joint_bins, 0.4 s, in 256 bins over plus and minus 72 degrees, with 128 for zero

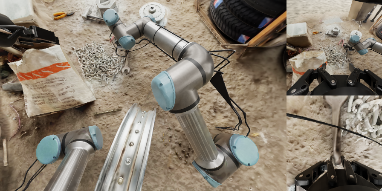R joints 124 -31 49 -116 -102 36, 682 134 20, 24 -9 -97, 6 100 -8, 34. L joints -76 -53 -112 -76 83 -168, 372 336 426, 50 -1 -87, 1 -100 1, 88. Camera 91 -7 734, 27 3 -96, 0 -100 -3

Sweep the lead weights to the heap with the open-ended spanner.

128 128 129 128 128 128 1 128 128 128 128 128 128 255
